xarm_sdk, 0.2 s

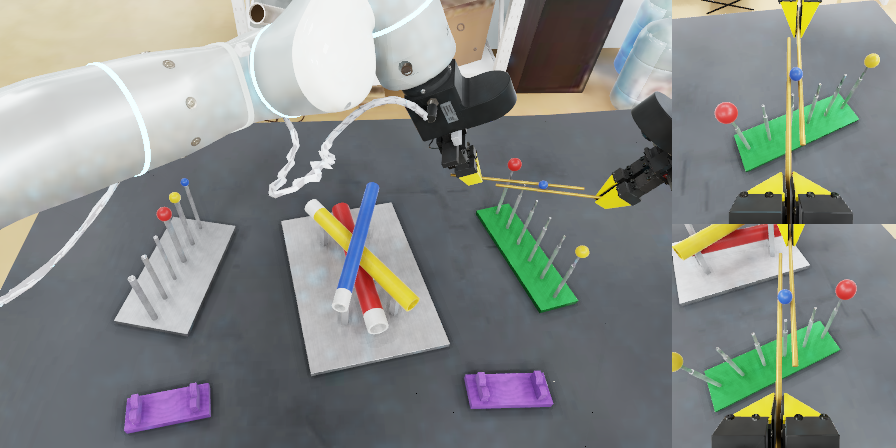R 621 -351 130, 10 48 -87, 98 -21 0, 3. L 668 -174 134, -10 -49 -87, -98 20 0, 4. Camera 183 23 592, 66 -1 -75, -2 -100 -1
right.set_servo_cartesian([620.9, -351.1, 129.9, -179.7, -29.3, 78.0])
right.set_gripper_position(34)
left.set_servo_cartesian([668.4, -173.9, 133.6, -179.7, -29.7, -101.6])
left.set_gripper_position(36)

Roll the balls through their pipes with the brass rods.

right.set_servo_cartesian([619.7, -352.6, 120.1, -179.5, -29.2, 77.9])
right.set_gripper_position(0)
left.set_servo_cartesian([667.4, -174.8, 122.5, -179.9, -29.4, -101.6])
left.set_gripper_position(0)
